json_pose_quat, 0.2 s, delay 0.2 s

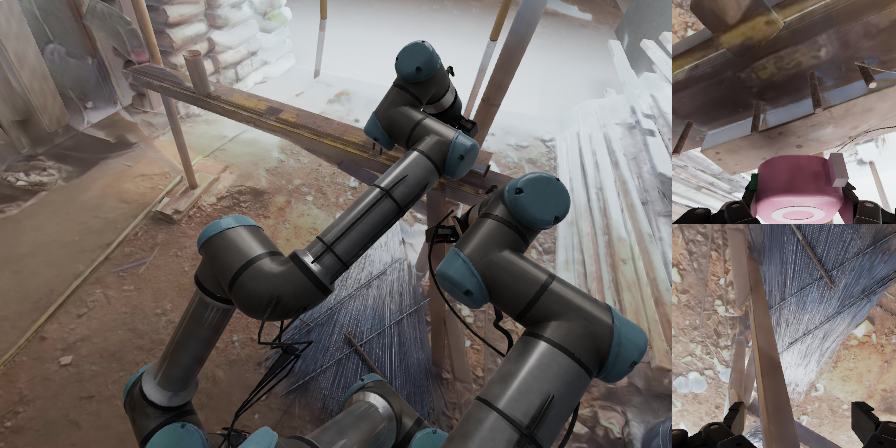R 378 -304 731, 50 0 -87, -2 100 -1, 87. L 668 -356 825, 42 -56 -71, 80 60 0, 65. Camera -88 -45 1284, 67 0 -74, 2 -100 2
{"right": {"position": [0.378, -0.304, 0.731], "rotation": [0.258, -0.010, 0.966, -0.002], "gripper": 0.087}, "left": {"position": [0.668, -0.356, 0.825], "rotation": [0.340, 0.414, 0.827, -0.169], "gripper": 0.065}}

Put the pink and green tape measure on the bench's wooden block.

{"left": {"position": [0.669, -0.357, 0.823], "rotation": [0.340, 0.414, 0.827, -0.171], "gripper": 0.024}}
